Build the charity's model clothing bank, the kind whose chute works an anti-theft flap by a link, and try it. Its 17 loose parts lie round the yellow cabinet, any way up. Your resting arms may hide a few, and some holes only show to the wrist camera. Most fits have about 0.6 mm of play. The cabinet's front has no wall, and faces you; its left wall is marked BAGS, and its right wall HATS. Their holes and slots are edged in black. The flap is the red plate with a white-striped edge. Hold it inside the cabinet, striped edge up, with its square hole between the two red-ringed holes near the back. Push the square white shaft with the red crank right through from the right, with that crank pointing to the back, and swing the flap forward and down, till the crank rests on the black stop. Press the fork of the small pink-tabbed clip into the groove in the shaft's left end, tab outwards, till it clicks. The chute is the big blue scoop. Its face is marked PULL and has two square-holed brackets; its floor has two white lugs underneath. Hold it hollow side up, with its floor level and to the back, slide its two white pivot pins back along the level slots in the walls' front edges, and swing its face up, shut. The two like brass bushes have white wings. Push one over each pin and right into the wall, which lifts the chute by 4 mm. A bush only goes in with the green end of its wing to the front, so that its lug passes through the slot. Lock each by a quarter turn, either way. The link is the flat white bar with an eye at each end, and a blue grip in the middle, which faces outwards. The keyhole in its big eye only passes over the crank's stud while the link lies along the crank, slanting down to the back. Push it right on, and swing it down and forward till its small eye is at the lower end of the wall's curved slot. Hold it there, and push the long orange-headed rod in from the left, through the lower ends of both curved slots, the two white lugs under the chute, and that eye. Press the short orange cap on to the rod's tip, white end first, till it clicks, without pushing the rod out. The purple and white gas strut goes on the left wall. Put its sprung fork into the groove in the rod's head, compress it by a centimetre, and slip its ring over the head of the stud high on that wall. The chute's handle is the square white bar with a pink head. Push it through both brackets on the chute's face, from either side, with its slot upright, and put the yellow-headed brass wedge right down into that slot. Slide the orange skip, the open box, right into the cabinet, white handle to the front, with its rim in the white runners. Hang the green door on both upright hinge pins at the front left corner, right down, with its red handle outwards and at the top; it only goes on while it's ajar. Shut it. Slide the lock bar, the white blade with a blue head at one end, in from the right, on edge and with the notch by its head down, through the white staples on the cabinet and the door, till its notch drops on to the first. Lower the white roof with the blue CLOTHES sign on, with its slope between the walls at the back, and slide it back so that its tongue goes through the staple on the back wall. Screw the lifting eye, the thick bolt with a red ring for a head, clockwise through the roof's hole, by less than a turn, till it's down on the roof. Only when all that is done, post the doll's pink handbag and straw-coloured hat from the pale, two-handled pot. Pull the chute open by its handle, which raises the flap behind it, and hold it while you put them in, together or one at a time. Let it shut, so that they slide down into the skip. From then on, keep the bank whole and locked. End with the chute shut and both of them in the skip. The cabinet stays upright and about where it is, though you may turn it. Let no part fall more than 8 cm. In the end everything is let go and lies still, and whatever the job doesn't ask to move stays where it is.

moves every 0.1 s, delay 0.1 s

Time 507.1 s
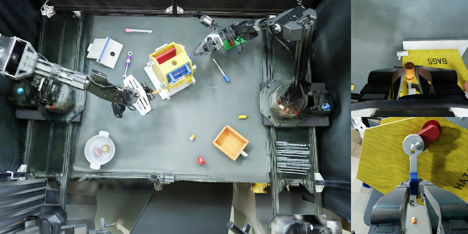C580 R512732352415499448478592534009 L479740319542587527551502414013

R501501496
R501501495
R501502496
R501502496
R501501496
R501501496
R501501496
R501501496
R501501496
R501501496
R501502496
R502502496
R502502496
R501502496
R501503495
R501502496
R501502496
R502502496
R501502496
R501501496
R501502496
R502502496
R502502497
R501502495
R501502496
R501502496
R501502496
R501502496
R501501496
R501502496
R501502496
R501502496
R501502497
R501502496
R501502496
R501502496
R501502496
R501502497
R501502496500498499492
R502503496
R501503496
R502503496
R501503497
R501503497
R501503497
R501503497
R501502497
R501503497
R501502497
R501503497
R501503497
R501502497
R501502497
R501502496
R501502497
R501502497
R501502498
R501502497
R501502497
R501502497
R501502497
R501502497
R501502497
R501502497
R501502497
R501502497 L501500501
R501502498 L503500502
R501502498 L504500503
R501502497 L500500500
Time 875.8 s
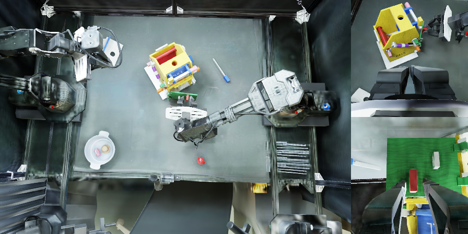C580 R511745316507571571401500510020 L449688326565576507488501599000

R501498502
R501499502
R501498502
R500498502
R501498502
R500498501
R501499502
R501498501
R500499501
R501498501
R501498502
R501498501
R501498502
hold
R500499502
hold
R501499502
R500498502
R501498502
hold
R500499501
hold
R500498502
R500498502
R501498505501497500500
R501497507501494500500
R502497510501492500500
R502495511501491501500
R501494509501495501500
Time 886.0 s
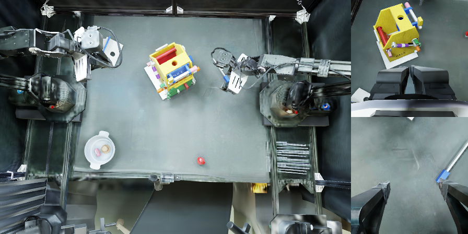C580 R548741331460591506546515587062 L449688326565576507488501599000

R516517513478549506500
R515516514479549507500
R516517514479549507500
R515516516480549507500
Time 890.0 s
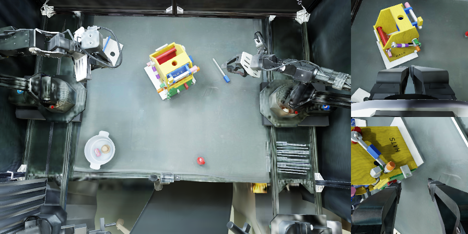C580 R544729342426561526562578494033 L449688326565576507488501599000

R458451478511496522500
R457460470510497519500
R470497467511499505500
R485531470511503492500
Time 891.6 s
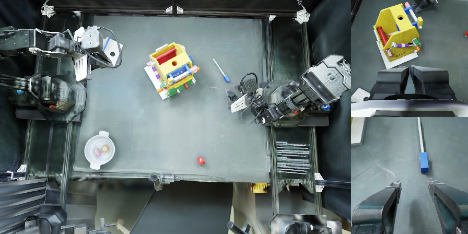C580 R558759332454554570586508551033 L449688326565576507488501599000

R506500506504501498500
R505500505503500498500
R504500505503500498500
R504500504
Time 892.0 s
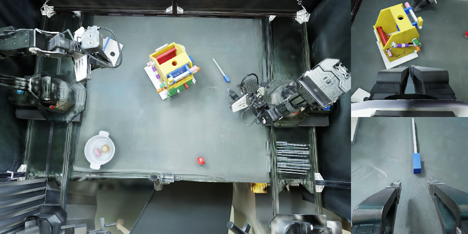C580 R559759333455553572586504551033 L449688326565576507488501599000

R504500505
R504500505
R504500505
R504500505
R504500505
R504500504
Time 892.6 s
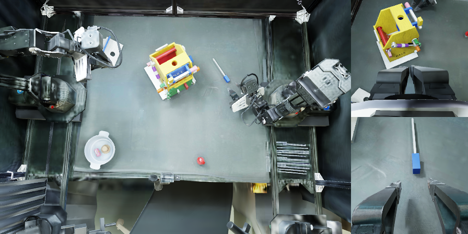C580 R560759334455553572586503551033 L449688326565576507488501599000

R502499503
R502499503
R501500501
R501500501
R502500502
R501500502
hold
R502499502
R502499502
R502500502
hold
R499501504
R499502507
R499502507
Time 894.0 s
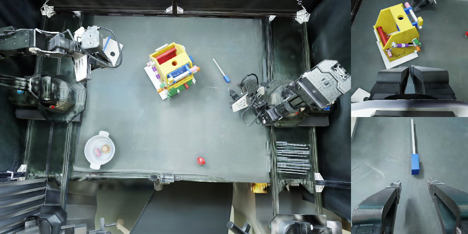C580 R560759334455552573585501552033 L449688326565576507488501599000

R500503508
R499503508
R499503509
R500504509
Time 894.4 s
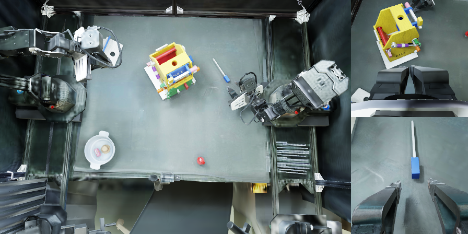C580 R559760336455552573585501552033 L449688326565576507488501599000

R499504509
R499503508
R499503508501501499500
R499504509
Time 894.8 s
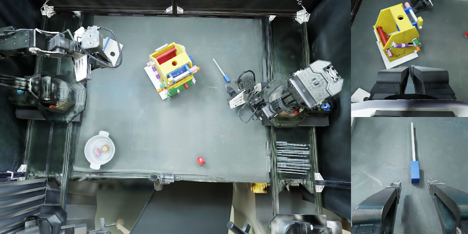C580 R558761338455552573585501552033 L449688326565576507488501599000

R499503508
R498503507
R497503507
R498503507
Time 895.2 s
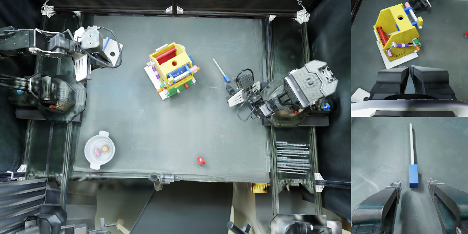C580 R557762340456552573585500552033 L449688326565576507488501599000

R497503507
R497503508
R497503506
R498503504
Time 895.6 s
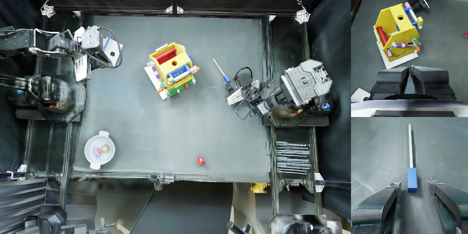C580 R557763343456552573585499552033 L449688326565576507488501599000

R499503502
R498503501
R499503501
R498503501
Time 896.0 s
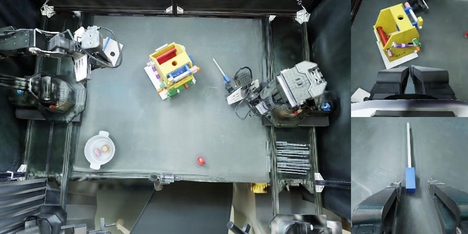C580 R557765343456552573586499552033 L449688326565576507488501599000

R498503501
R498504500
R500500500500500500500
hold
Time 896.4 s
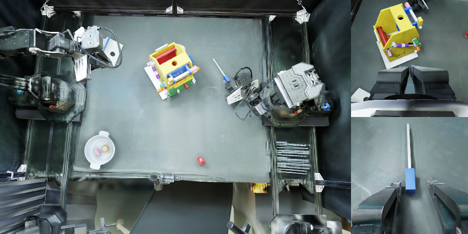C580 R557765344456551574586499552033 L449688326565576507488501599000

hold
hold
R499501500500501501467
R500501500500500500467
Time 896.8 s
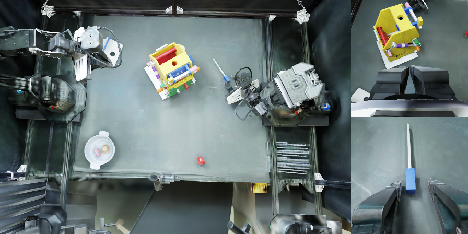C580 R557765344455551574585499552026 L449688326565576507488501599000

R501501501500501500481
R501501500500500500490
R501501501500501500490
R500501500500501500490
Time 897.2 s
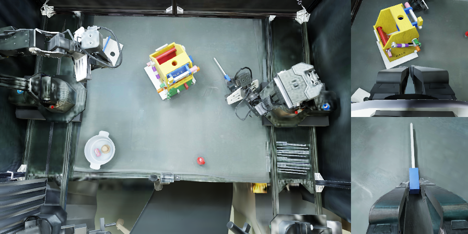C580 R556765344455551574585499552012 L449688326565576507488501599000

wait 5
R500495500
R498488500
R497479500499500502490
R497472501499500504490
R489467502500498508490
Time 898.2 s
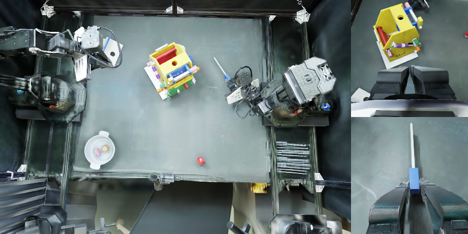C580 R556760343455551573585499552012 L449688326565576507488501599000

R483465503500495511490
R470459502500491518490
R460452502501487524490
R456446500503484527490
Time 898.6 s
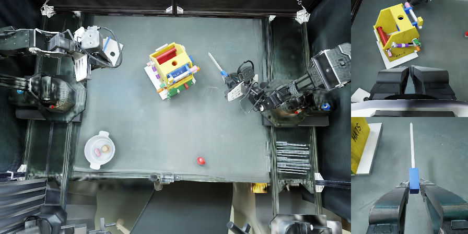C580 R548748343442544569580513559012 L449688326565576507488501599000

R457441499504483529490
R463436495505480529490
R469433493507479529490
R477431487509477528490
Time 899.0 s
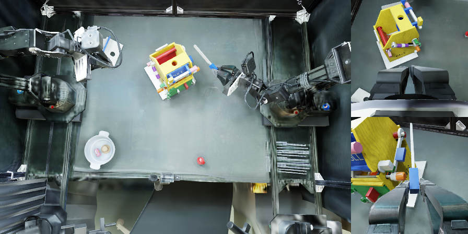C580 R534728342418517555557535574012 L449688326565576507488501599000

R482430481511475527490
R492436474513473523490 L511505502500500507500
R499440469515471521490 L522511504501501515500
R508457464516469514490 L540517508501501521500
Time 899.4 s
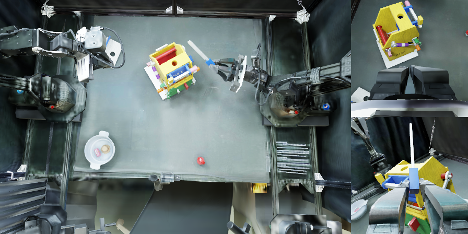C580 R528704335405485528521538590012 L451689327561579506488501599000

R513472461517467508490 L551520511501502523500
R519496464516468497490 L557523513501502523500
R521513468515469490490 L557522515501501522500
R525531482512472482490 L556520514501502521500
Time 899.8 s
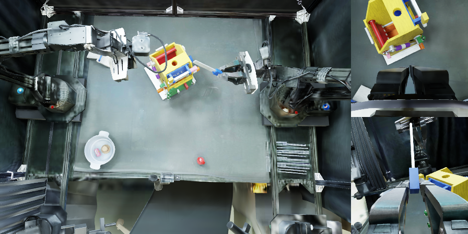C580 R533698322403478487482522596012 L469698329535593506491497600000

R528542493510474477490 L553519515501502522500
R529548514509480474490 L544516513501501520500
R530550526508484474490 L535514512501501519500
R527547539510488478490 L519511508501501511500
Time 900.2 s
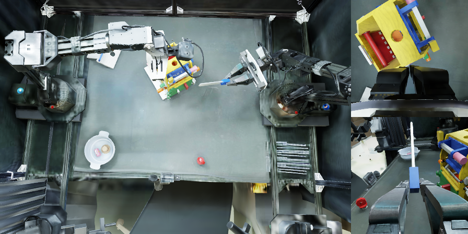C580 R543713321409508459461518590012 L487708333508599506495494600000

R524545546511491481490 L506509506501500504500
R518542553515492487490 L500504504
R514541557517492490490 L499502504
R510541559519493492490 L497500503
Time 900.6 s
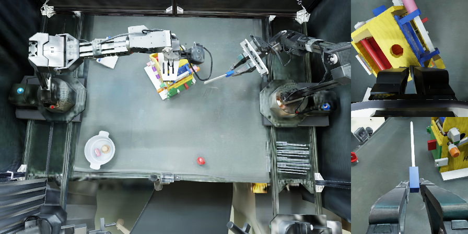C580 R550730336419534452454515588012 L491713334501600507496493600000

R506540560521493494490 L496498503
R499529537514496497490 L497498503
R493519516506499499490 L497498503
R491510504 L497497503
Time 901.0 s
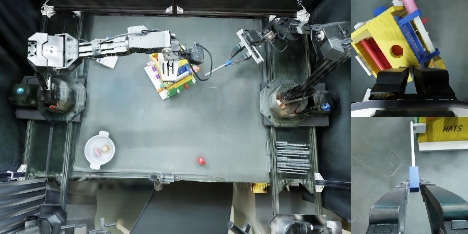C580 R552743351425548455449502586012 L491713334501600507496493600000

R490507500 L497497502
R493502500 L496498503
R496500501 L496498503
R498498501 L497497503
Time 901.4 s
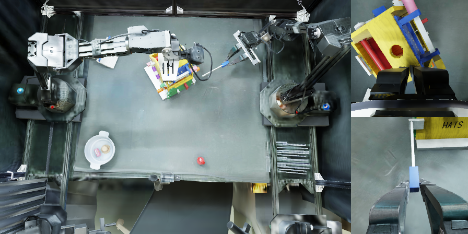C580 R550746351425549455449501586012 L491713334501600507496493600000

R498498500 L497498503
R498498501 L497497503
R498497501 L497498503
R499498501 L497497503
R499498500 L497497503
R499497500 L497497503
R498498500 L497498503
R498498500 L496497503
R499498500 L496498503
R499498500 L496497503
R499498501 L497498503
R499498501 L497498503
R499498501 L497497503
R499498500 L497497503
R499498500 L497497503
R499498501 L496498502
R499498501 L497497503
R499498500 L497497503
R499497500 L497498503
R499498500 L497497503
R499497500 L497497503
R499498501 L496498503
R499498501 L497498503
R499498500 L497500503
R499498501 L497503503
R499498500 L496505503
R499498501 L497506503
R498498500 L497508503
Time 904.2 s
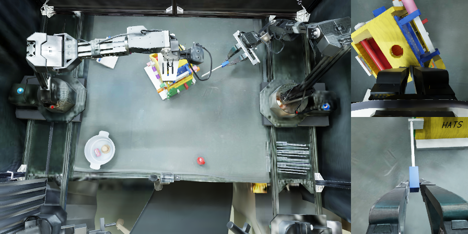C580 R550746351425549455449501586012 L491713334502600507496493600000

R499498501 L497508503
R499498500 L496509503
R499498500 L497509503
R499498500 L497510503
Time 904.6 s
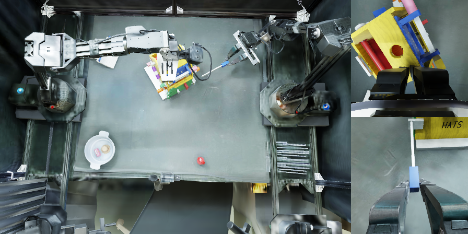C580 R550746351425549455449501586012 L491713334504600507496493600000

R499498501 L496511503
R499498501 L497511503
R499498500 L497511503
R499498500 L496511503
